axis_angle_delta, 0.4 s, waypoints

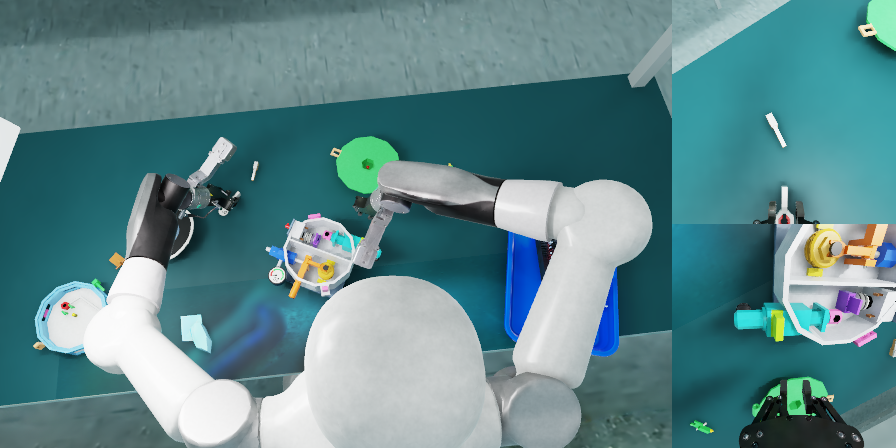R 451 -46 160, 20 20 -96, 37 89 26, 18. L 582 297 35, 36 -36 -86, -69 -72 1, 23. Camera 8 51 1260, 36 -2 -93, -9 -100 -1

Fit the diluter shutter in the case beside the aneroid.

right position: 0.0 0.0 0.0; rotation: 0.46 0.79 -0.41 0.1; gripper: 1.8
left position: 0.8 -0.6 -1.5; rotation: 0.71 -0.01 -0.71 0.1; gripper: 2.2
